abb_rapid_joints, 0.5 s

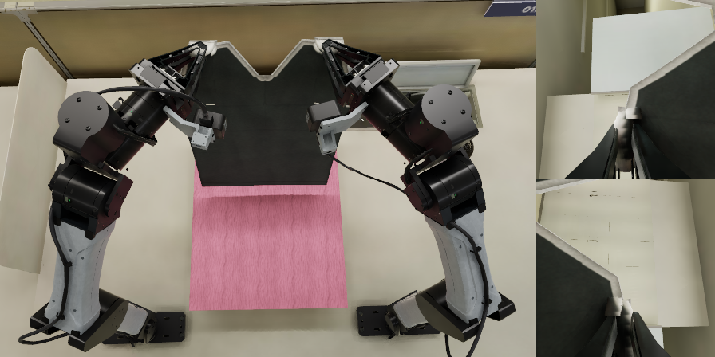R joints 26 94 133 -36 -14 -93, 367 -91 604, 77 63 6, -9 1 100, 11. L joints -24 95 135 -37 16 93, 366 95 608, 76 -65 6, 9 1 -100, 11. Camera 9 8 1126, 31 -1 -95, -3 -100 0
T_ROB_R: MoveAbsJ [25.6,93.7,133.1,-35.7,-13.6,-92.9], vmax, fine, tool0;
T_ROB_R: g_MoveTo 11.3;
T_ROB_L: MoveAbsJ [-24.2,94.6,135.2,-37.0,16.4,92.8], vmax, fine, tool0;
T_ROB_L: g_MoveTo 11.4;

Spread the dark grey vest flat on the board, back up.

T_ROB_R: g_MoveTo 0.0;
T_ROB_L: g_MoveTo 0.0;
